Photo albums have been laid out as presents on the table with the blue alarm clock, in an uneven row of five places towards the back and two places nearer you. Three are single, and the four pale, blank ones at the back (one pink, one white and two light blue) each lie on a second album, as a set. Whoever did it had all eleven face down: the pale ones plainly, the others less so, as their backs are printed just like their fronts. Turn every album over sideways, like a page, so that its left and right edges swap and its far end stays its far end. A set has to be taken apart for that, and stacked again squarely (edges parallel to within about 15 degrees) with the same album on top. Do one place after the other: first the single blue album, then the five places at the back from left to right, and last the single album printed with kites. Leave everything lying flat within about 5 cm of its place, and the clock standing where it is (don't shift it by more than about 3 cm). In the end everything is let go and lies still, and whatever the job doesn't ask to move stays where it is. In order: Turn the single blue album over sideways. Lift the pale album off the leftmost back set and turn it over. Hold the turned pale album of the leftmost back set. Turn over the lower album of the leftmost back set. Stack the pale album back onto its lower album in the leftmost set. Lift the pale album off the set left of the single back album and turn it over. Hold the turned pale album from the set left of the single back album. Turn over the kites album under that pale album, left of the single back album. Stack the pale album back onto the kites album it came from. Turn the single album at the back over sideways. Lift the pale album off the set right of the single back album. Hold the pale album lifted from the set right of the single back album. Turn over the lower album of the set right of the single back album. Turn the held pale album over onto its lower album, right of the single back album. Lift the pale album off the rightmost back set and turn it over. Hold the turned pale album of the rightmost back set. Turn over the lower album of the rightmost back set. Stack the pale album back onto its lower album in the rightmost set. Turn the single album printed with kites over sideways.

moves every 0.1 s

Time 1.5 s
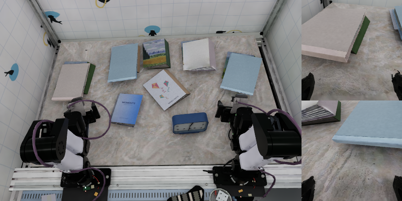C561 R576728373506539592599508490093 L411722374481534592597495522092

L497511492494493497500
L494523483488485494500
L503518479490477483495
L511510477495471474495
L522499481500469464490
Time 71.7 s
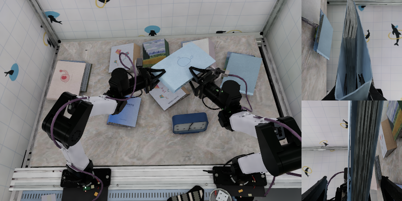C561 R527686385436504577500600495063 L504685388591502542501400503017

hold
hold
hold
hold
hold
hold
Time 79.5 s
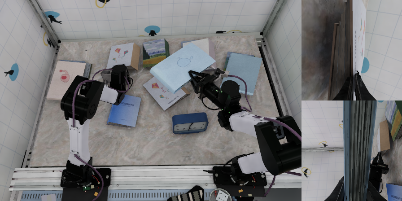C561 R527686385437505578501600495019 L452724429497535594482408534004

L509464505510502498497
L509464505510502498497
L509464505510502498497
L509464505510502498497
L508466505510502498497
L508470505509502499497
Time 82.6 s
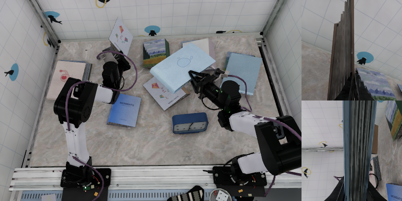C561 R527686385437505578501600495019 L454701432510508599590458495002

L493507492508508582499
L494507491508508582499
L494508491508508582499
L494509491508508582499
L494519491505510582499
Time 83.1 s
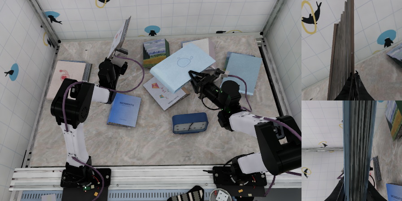C561 R527686385437505578501600495019 L452699431513506599585550485002

L494530490501511582499
L493545489494514580499
L492559488486515578499
L493556490488511560499
L494547494493508543499
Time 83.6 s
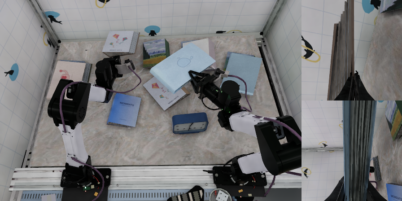C561 R527686385437505578501600495019 L450706431516518597516596479002

L496545495496506526499
L497553495495504516499
L496576489484502511499
L495594482474501509499
L494591477469501508499
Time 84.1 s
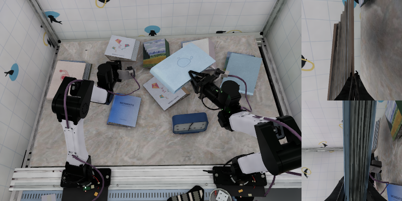C561 R527686385437505578501600495019 L450715431517523596500597476002

L494589474466501508499
L494578476469501507509
L495570478471500506500
L494570476473500506500
L493568475474500506500
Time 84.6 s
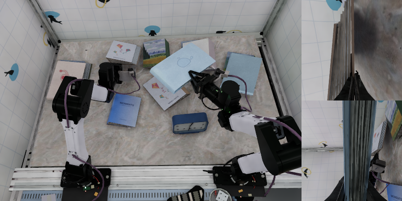C561 R527686385437505578501600495019 L450722431517534592498594466002

L489568472475498507514
L484569470475495508506
L484563465476496508500
L484556460477496507500
L485535458480497506506
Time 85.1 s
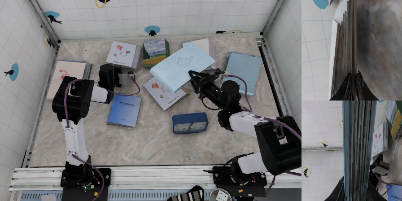C561 R527686385437505578501600495019 L449728427515543589496590457008

L487509461485497505506
L490494470491497504512
L491500475491498503509
L491531474485498504505
L491554474480498505500
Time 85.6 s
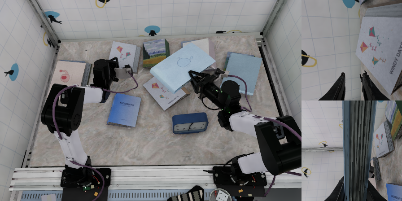C561 R527686385437505578501600495019 L448708425515532594498595468021

L492561474478498506500
L492560475479498506500
L492559476479498506500
L492558476480498505500
L493553478481498505500
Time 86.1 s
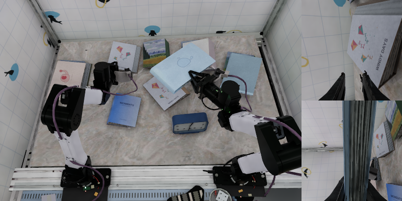C561 R527686385437505578501600495019 L447714422513538592497593462021

L495543484484499504500
L497533489488499503500
L498525492491500502500
L499517494494500501500
L499509496496500501500
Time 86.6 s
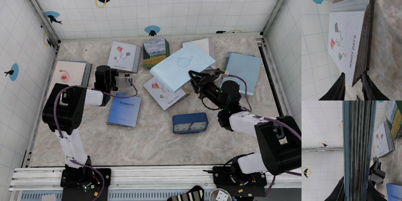C561 R527686385437505578501600495019 L445723419511548587495587452021

L500503499
hold
L501498501
L501497502
L501497502
L500497502
L501497502
L501498502
L500497502
L500497502
L510483495502494482500
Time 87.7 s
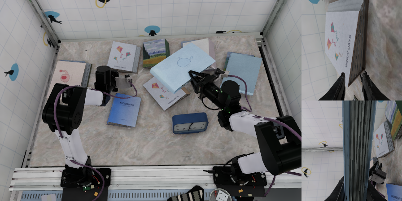C561 R527686385437505578501600495019 L445724418511550586496587450021

L521469489503488465500
L538452477502492442512
L552435468503498426512
L552433464497500418516
L551437461491501415510
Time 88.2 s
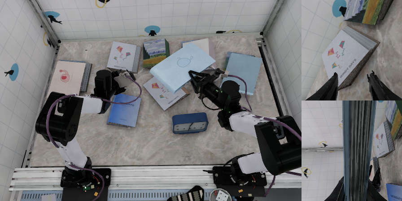C561 R527686385437505578501600495019 L457713409531540586555567450039

L548443458482504416514
L547446454475507416510
L545446453468509418515
L544446452464512420511
L543446450458515424515
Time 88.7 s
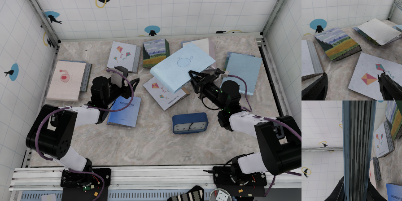C561 R527686385437505578501600495019 L472700394562523575578476443063

L541447449453518426510
L538448449447520431515
L536450449444521434510
L534457459448519445515
L532464468454517454510
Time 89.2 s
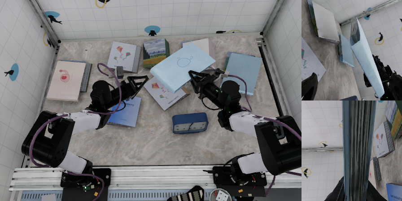C561 R527686385437505578501600495019 L485688380584506554521405478087

L528472489469509468507
L526478508483501479500
L527482517492498488500
L528483519498498492500
L526487516500498495500
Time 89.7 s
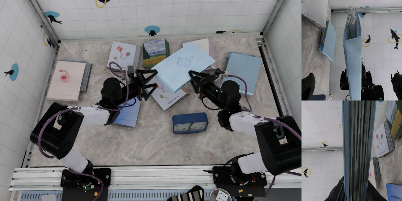C561 R527686385437505578501600495019 L497686383586503550502400502091

L525494515499499498500
L517495509
L510494505
L504494501500500499471
L503494500500501499471
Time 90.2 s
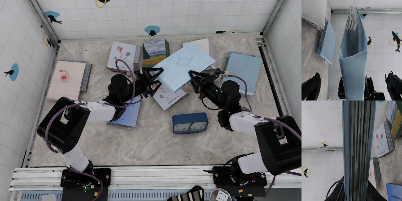C561 R527686385437505578501600495019 L502687385586504551502400504070

L503493500501501498485
L503493500
L503492500
L502492499
L502493499
